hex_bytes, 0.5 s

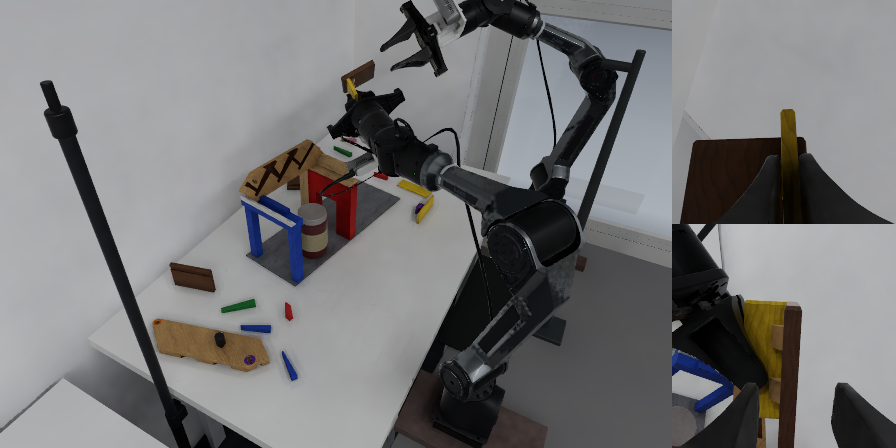R 106 312 880, -86 29 -42, -49 -71 50, 33. L 37 382 849, -25 4 97, -88 41 -24, 7. Camera 775, 0 63 78, 100 0 0

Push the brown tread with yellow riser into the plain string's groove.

7F17FD8D57C684D84EA1A7FE80C803800800800FFF
